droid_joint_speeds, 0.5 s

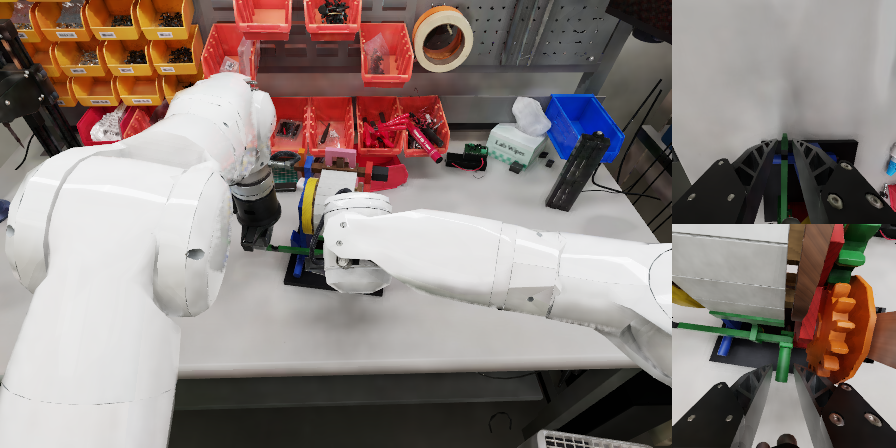R joints 15 -76 -14 -92 159 13 -70, 507 58 71, 49 6 -87, 11 -99 0, 24. L joints -36 -92 100 -57 83 10 65, 556 217 76, 6 -2 -100, 100 -4 6, 17. Camera 85 38 672, 67 7 -74, 10 -99 0

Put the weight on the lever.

[0.12, 0.06, 0.09, -0.14, 0.15, -0.02, -0.13, 0.72, -0.04, 0.00, 0.00, 0.01, 0.00, 0.00, 0.05, 0.80]
